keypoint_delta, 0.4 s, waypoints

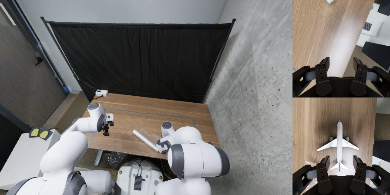R 235 1071 440, 20 98 -1, -6 0 -100, 50. L -288 912 477, 7 100 1, 23 0 -97, 50. Camera 1151, 2 72 69, 100 -3 0

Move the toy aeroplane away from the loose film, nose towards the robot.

R489503505519496495517496504 L500500500501500496499500504
